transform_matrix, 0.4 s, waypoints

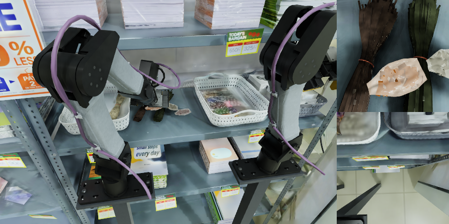R 106 -405 227, 47 -1 -88, -3 -100 -1, 93. L 331 97 90, 75 -17 -63, -22 -98 0, 92. Camera -348 139 521, 80 -13 -59, -16 -99 0
right matrix: 0.881 -0.027 0.473 0.106 -0.027 -1.000 -0.007 -0.405 0.473 -0.007 -0.881 0.227; gripper: 0.093
left matrix: 0.619 -0.216 0.755 0.331 -0.138 -0.976 -0.166 0.097 0.773 -0.001 -0.635 0.090; gripper: 0.092

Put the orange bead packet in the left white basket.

right matrix: 0.881 -0.027 0.473 0.106 -0.027 -1.000 -0.007 -0.404 0.473 -0.007 -0.881 0.227
left matrix: 0.587 -0.219 0.779 0.359 -0.102 -0.975 -0.197 0.091 0.803 0.037 -0.595 0.056; gripper: 0.093
